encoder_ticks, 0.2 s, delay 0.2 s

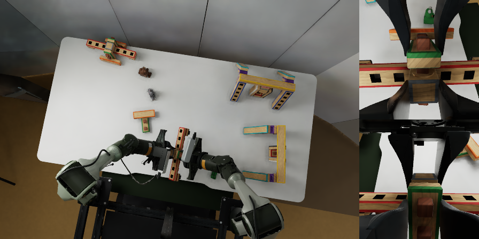R joints 31 96 -32 -90 -33 42, 197 -33 129, 4 71 -70, 100 -3 3, 31. L joints -37 101 -38 90 -35 -43, 199 5 101, 1 -70 -71, -100 2 -4, 31. Camera 210 -23 1295, 11 2 -99, 18 -98 0
2406,3140,1680,1019,1669,2528,31,1627,3200,1615,3072,1648,1556,31

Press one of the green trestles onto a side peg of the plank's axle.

2405,3142,1680,1015,1669,2527,0,1627,3198,1615,3069,1644,1559,0
